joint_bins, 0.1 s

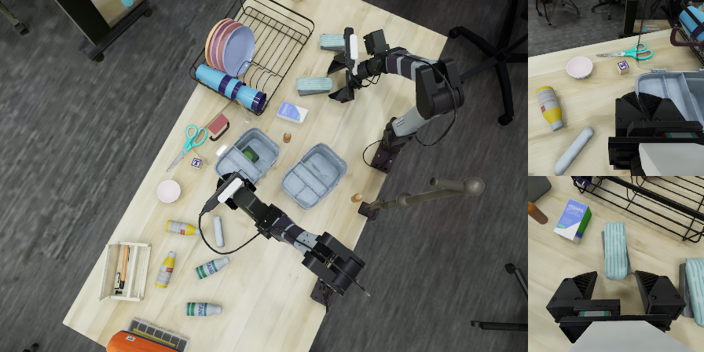R joints -46 88 38 -23 -44 -65, 286 -355 40, 64 33 -69, 45 -89 -1, 83. L joints -12 97 44 22 5 2, 459 133 93, 82 -26 -51, -30 -96 1, 4. Camera 239 257 1244, 9 -16 -98, -90 -45 -1

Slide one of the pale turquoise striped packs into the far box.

128 128 128 128 128 128 216 128 128 128 128 128 128 0
